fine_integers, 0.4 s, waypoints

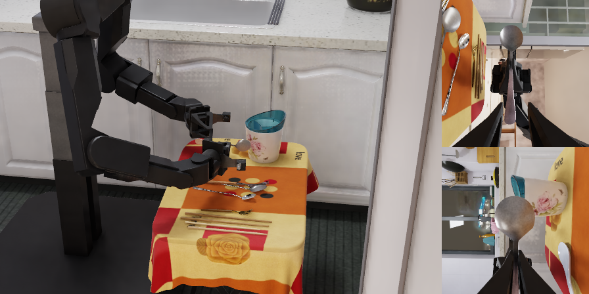R 486 -25 139, 31 95 1, 0 0 -100, 5. L 421 35 146, 50 -87 0, 0 1 100, 29. Base. Camera 761 -1799 1052, -15 88 -46, 99 16 0
48567,-2464,13880,-15518,2463,-2517,544,42120,3458,14633,15271,4092,4019,2899,0,0,0

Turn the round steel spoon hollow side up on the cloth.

48720,-2517,14071,-15481,2472,-2572,0,42247,3182,14399,15397,3979,4009,2943,0,0,0
